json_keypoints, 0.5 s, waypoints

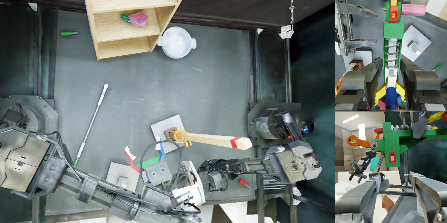R -227 9 169, -30 82 49, 94 34 0, 44. L -201 61 247, -2 -1 -100, -36 93 -1, 25. Camera -4 200 850, 6 -26 -96, -1 -97 26
{"right": {"points": [-191.6, -89.6, 110.2, -257.3, -2.1, 168.9, -197.5, 19.5, 169.1]}, "left": {"points": [-198.8, 63.1, 367.0, -209.1, 82.5, 246.8, -192.5, 40.2, 247.2]}}

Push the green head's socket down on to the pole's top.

{"right": {"points": [-191.7, -89.7, 110.2, -257.4, -2.1, 168.9, -197.4, 19.5, 169.0]}, "left": {"points": [-201.4, 64.1, 364.1, -207.3, 80.4, 244.1, -195.2, 48.5, 244.0]}}
